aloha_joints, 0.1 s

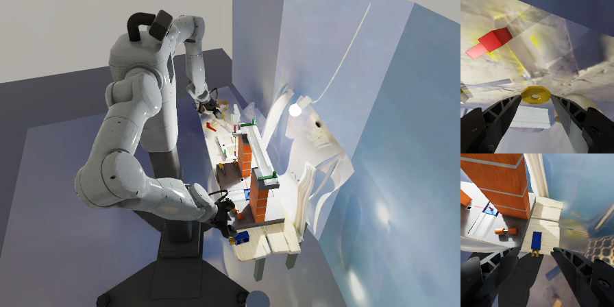R joints -71 -2 10 -118 70 3 -17, 270 -305 131, 51 21 -84, 39 -92 1, 60. L joints 16 -18 74 -88 48 32 -4, 195 527 34, 44 23 -87, -46 89 1, 54. Camera 272 -894 1058, -1 73 -69, 100 1 0
[0.280, -0.310, 1.291, -1.529, 0.840, 0.555, -0.062, 0.68, -1.231, -0.028, 0.169, -2.051, 1.221, 0.047, -0.290, 0.76]

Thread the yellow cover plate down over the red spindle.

[-0.026, -0.182, 1.449, -1.667, 1.014, 0.439, -0.208, 0.16, -1.231, -0.028, 0.169, -2.051, 1.221, 0.047, -0.290, 0.76]
